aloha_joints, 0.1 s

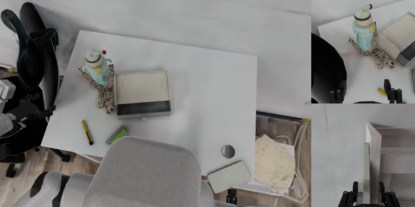R joints -66 4 7 -84 93 9 71, 77 -303 5, 100 -1 -1, -1 0 -100, 38. L joints 82 35 -84 -127 -56 31 -50, 258 426 237, 73 -33 -60, -41 -91 0, 70. Camera 46 -2 1001, 34 6 -94, 16 -99 0
[1.426, 0.611, -1.474, -2.212, -0.985, 0.534, -0.870, 1.00, -1.151, 0.067, 0.130, -1.465, 1.621, 0.162, 1.247, 0.55]

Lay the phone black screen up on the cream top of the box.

[1.426, 0.611, -1.474, -2.212, -0.985, 0.534, -0.870, 1.00, -1.132, 0.081, 0.099, -1.507, 1.648, 0.129, 1.194, 0.46]
